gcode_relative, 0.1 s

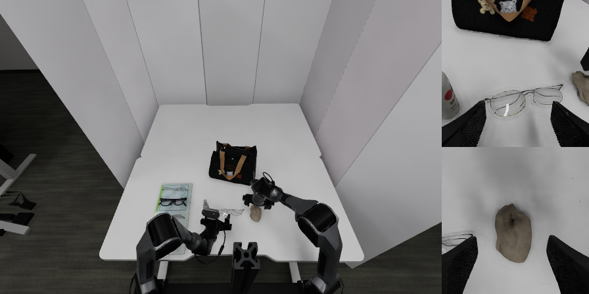R 340 -126 68, 15 -4 -99, -21 -98 1, 75. L 290 49 62, 80 -32 -51, -27 -95 17, 69. Camera -126 27 973, 69 2 -72, 1 -100 -2

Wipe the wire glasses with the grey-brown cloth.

T1 G91 G1 X0.0 Y0.0 Z0.0 A0.0 B0.0 C0.0 S76.0
T2 G91 G1 X1.0 Y1.0 Z0.2 A0.3 B-0.6 C0.3 S68.8
